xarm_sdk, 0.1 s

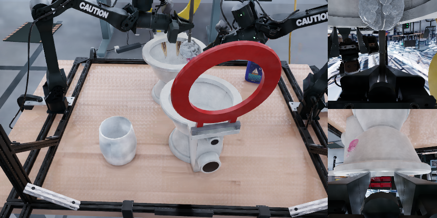R 117 -78 215, 24 81 -54, -96 29 2, 39. L 182 -23 288, 16 -97 -16, 99 16 5, 12. Camera -760 40 741, 74 3 -67, 3 -100 0
right.set_servo_cartesian([117.4, -77.9, 214.8, 178.1, 57.6, -108.5])
right.set_gripper_position(414)
left.set_servo_cartesian([182.0, -22.5, 288.1, 162.3, 80.3, 81.6])
left.set_gripper_position(130)

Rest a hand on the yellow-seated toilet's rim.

right.set_servo_cartesian([116.4, -79.3, 207.2, 178.0, 55.1, -108.7])
right.set_gripper_position(421)
left.set_servo_cartesian([166.3, -32.3, 289.2, 158.9, 81.4, 78.5])
left.set_gripper_position(0)
